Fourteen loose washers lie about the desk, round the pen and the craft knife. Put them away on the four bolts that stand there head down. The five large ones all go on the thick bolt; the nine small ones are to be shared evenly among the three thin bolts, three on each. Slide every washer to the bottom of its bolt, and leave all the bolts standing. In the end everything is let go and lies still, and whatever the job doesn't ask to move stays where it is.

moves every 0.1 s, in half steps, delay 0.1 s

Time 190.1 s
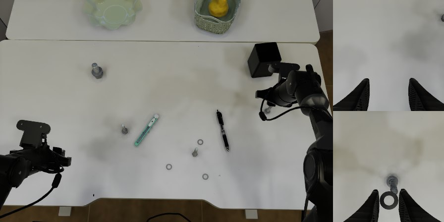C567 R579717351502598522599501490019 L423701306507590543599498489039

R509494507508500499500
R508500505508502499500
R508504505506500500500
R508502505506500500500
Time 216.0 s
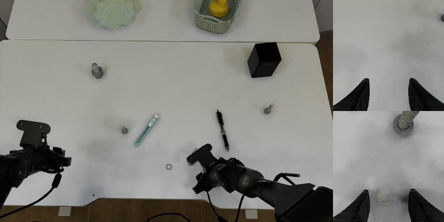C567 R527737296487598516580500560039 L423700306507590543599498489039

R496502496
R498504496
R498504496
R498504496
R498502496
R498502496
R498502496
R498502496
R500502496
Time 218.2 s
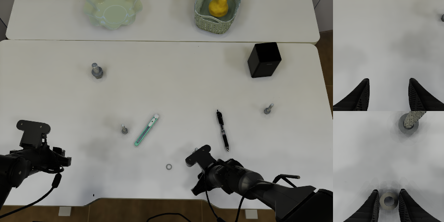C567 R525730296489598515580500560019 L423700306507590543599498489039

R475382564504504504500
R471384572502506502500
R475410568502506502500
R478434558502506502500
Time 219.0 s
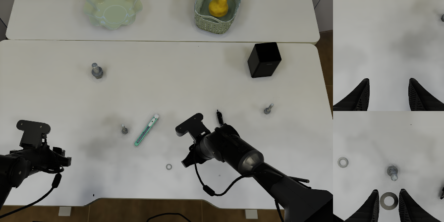C567 R518714310489598516582500558019 L423700306507590543599498489039

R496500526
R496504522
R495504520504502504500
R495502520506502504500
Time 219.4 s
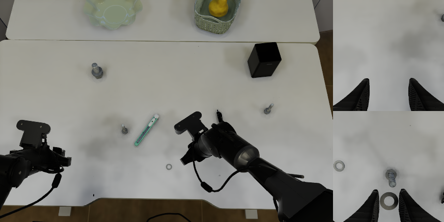C567 R518717312489598515582500558019 L423700306507590543599498489039

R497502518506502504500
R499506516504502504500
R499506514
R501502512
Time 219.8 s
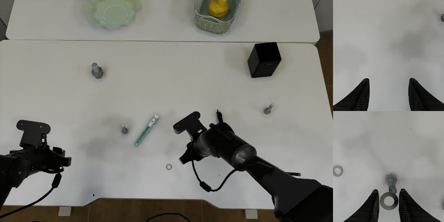C567 R518719312489598515582500557019 L423700306507590543599498489039

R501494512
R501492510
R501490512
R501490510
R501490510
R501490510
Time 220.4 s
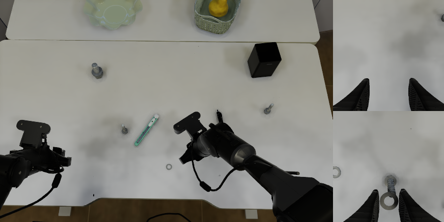C567 R518720313489598515582500557019 L423700306507590543599498489039

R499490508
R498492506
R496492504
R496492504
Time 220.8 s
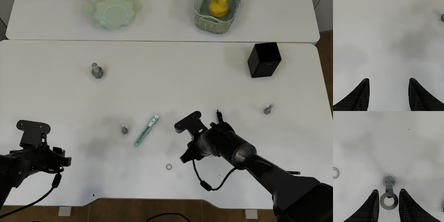C567 R518719313489598516582500557019 L423700306507590543599498489039

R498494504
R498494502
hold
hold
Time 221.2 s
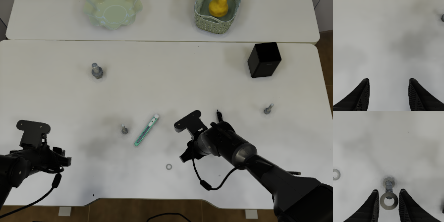C567 R518718314488598517582500557019 L423700306507590543599498489039

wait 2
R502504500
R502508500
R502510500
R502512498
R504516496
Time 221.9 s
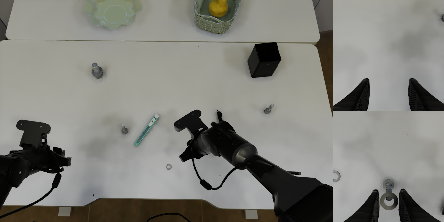C567 R517718314487598518582500557019 L423700306507590543599498489039

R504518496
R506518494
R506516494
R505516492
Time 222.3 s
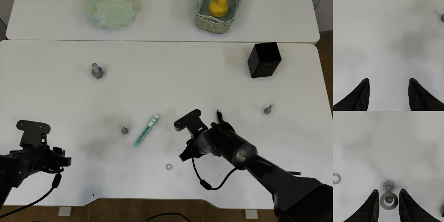C567 R517718315487597519582500557019 L423700306507590543599498489039

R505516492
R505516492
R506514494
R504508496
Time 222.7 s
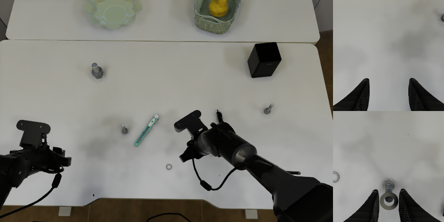C567 R518720314488598517582500557019 L423700306507590543599498489039

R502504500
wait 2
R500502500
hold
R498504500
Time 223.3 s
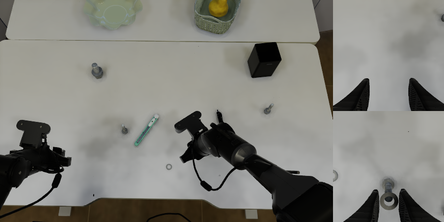C567 R518721314488598517582500557019 L423700306507590543599498489039

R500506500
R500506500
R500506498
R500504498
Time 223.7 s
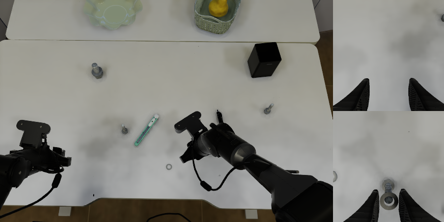C567 R518721314488598517582500557019 L423700306507590543599498489039

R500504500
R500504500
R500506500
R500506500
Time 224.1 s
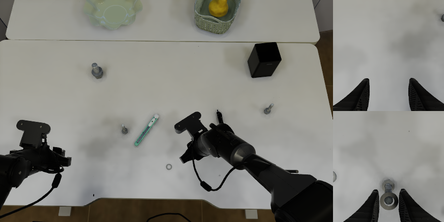C567 R518722314488598517582500557019 L423700306507590543599498489039

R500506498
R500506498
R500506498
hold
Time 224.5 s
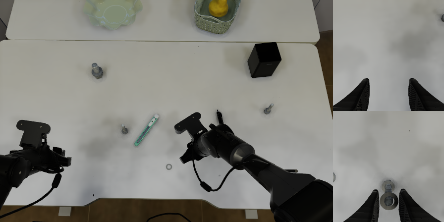C567 R518723314488598517582500557019 L423700306507590543599498489039

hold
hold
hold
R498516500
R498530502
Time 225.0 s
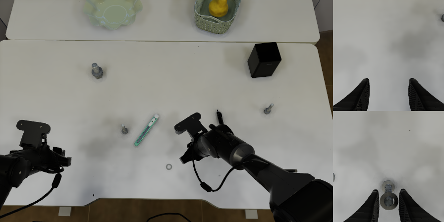C567 R518724314488598517582500557019 L423700306507590543599498489039

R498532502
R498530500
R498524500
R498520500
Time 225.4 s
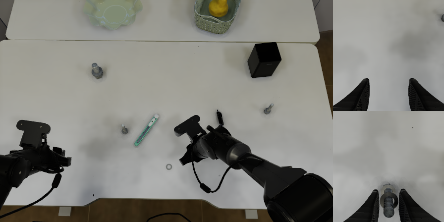C567 R518729314488598517582500557019 L423700306507590543599498489039

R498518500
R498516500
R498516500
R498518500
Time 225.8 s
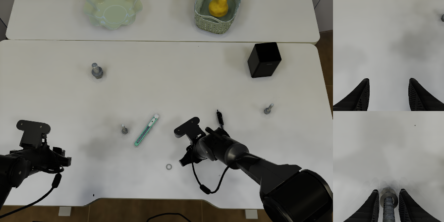C567 R518732314488598517582500557019 L423700306507590543599498489039

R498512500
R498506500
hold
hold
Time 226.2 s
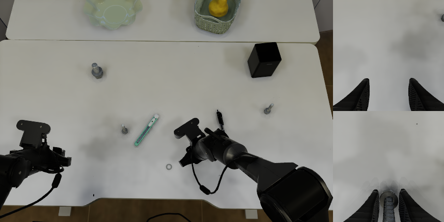C567 R518733314488598517582500557019 L423700306507590543599498489039

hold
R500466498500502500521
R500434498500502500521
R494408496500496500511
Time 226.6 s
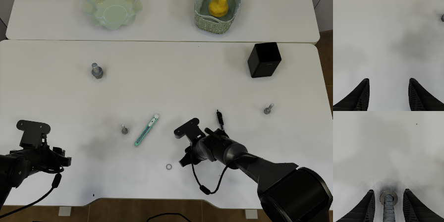C567 R518729314488598517582500557038 L423700306507590543599498489039

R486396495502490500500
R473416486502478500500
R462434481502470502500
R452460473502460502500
